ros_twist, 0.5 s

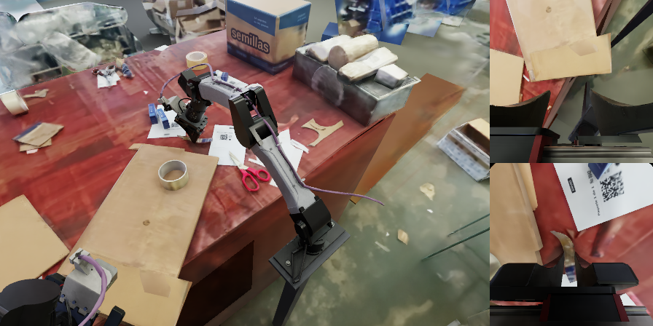R 551 -306 20, 33 31 -89, 56 -82 -8, 22. L 132 158 145, 43 -46 -77, -87 -44 -22, 87. Camera -132 6 697, 51 -42 -75, -63 -77 0

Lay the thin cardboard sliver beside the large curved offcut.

right_twist: {linear: {x: -0.008, y: -0.017, z: 0.017}, angular: {x: 0.00, y: -0.02, z: 0.00}}
right_gripper: {position: 0.000}
left_twist: {linear: {x: 0.000, y: 0.000, z: 0.000}, angular: {x: 0.00, y: 0.00, z: 0.00}}
left_gripper: {position: 0.087}
